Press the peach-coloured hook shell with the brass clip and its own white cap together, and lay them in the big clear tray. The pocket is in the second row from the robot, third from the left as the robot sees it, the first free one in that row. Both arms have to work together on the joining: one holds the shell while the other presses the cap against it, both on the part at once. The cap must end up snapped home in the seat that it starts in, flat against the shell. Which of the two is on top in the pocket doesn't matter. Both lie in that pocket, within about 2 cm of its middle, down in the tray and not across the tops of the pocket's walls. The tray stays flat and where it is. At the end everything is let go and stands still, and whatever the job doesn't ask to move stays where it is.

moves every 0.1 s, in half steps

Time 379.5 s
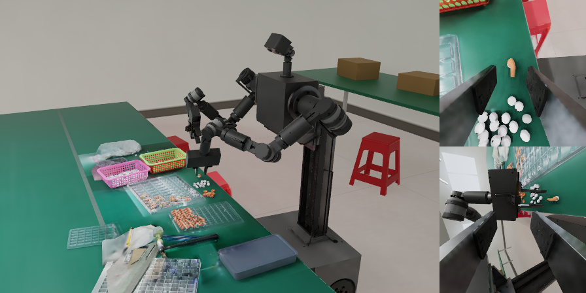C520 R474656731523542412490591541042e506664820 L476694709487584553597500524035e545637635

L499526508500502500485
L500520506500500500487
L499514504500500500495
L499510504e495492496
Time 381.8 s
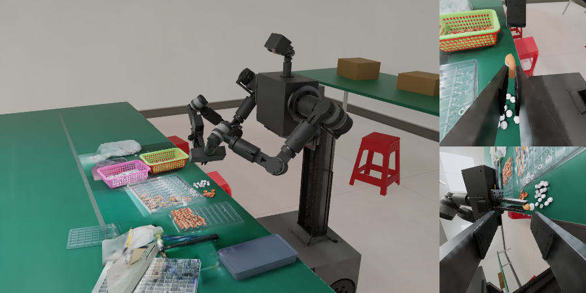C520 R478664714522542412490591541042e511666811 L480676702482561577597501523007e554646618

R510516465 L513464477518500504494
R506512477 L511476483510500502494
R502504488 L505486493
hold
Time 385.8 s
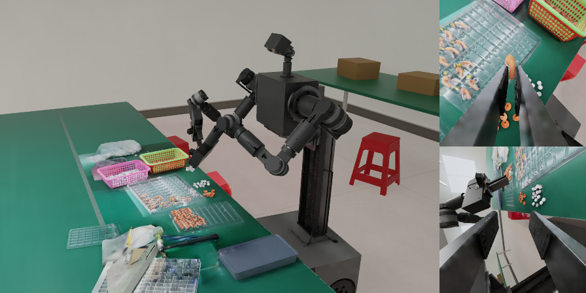C520 R476659724519543412489590541038e508665820 L467674675454582533537484592007e552642617

L473506464486448480494
L471510462485448477494
L472512460487448478494
L474524461487448478494
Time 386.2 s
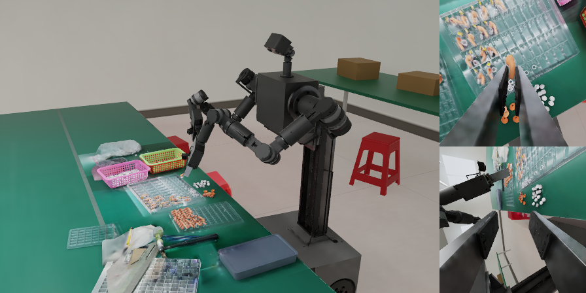C520 R476659724519543412489590541038e508665820 L461678666462592506496492600007e544633628

L475536463487450478494
L483550477490466486495e477452540
L492560493494482494495e491478524
L496548499497492497495
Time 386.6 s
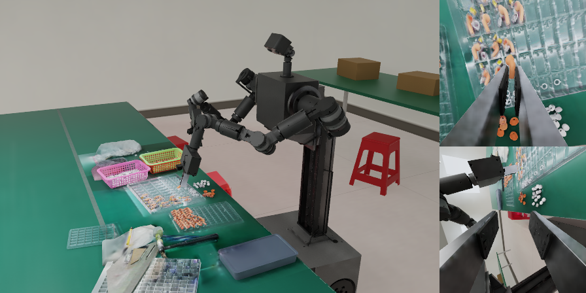C520 R476659724519543412489590541038e508665820 L458689661471596492472500596006e540625637

L501534498
L500516500
L499504502
L499500502
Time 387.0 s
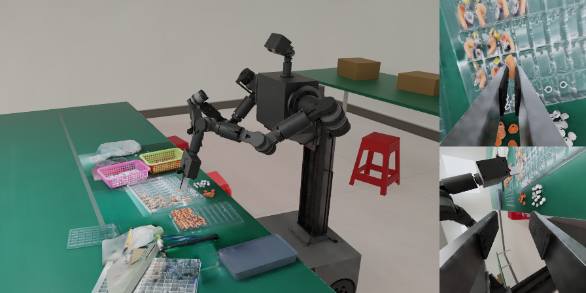C520 R476659724519543412489590541038e508665820 L458692661472596492472500596006e540626638

hold
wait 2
L500508500
L501516503
L502518501
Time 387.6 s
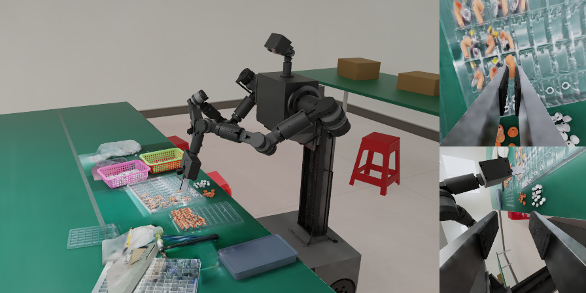C520 R476659724519543412489590541038e508665820 L458694662471596492472500596006e540627638

L500514500
L500510500
L500506500
L500504500500500500514
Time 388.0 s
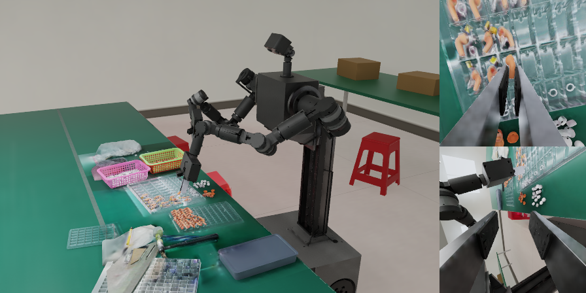C520 R476659724519543412489590541038e508665820 L458696662471596492472500596010e540627638

L500502500500500500509
hold
hold
hold
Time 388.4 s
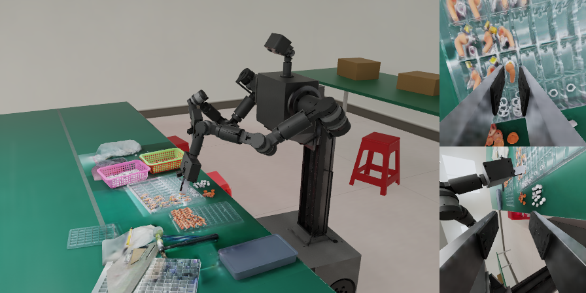C520 R476659724519543412489590541038e508665820 L458696662471596492472500596016e540627638

hold
L502478501
L504454501
L514432503500500500524
L524420504500500500524
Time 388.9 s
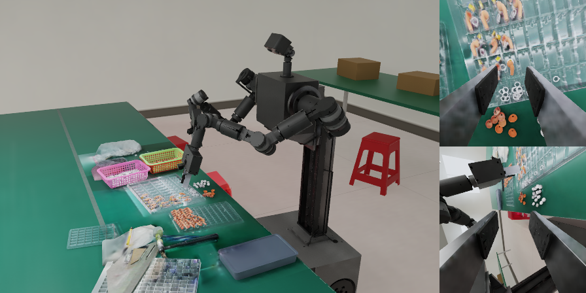C520 R476659724519543412489590541038e508665820 L460686663471595491473500596036e540626637

L522436504500500500507
L516458504
L508480501
L502494501
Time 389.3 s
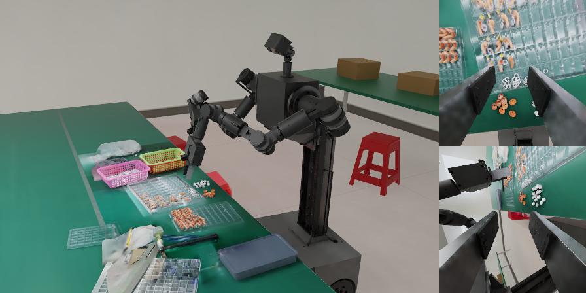C520 R476659724519543412489590541038e508665820 L463678664471595492473500596040e539624635

hold
hold
hold
hold
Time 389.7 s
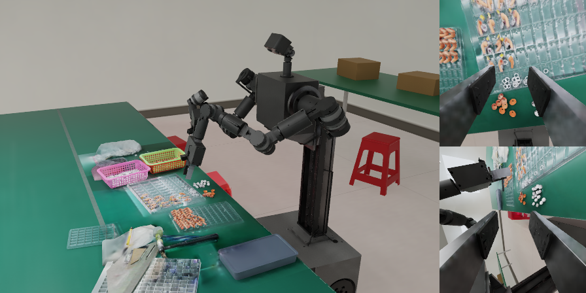C520 R476659724519543412489590541038e508665820 L463678664471595492473500596040e539624635

hold
hold
hold
hold
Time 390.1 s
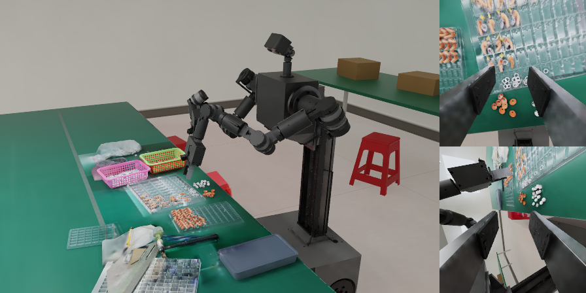C520 R476659724519543412489590541038e508665820 L463678664471595492473500596040e539624635

hold
hold
hold
hold
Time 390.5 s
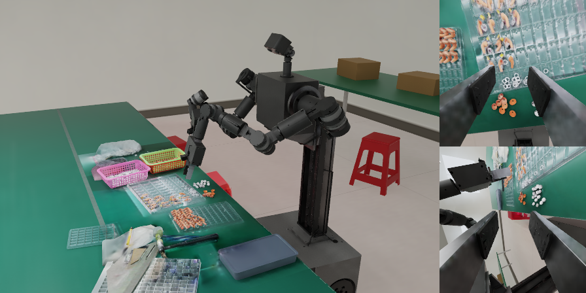C520 R476659724519543412489590541038e508665820 L463678664471595492473500596040e539624635

done
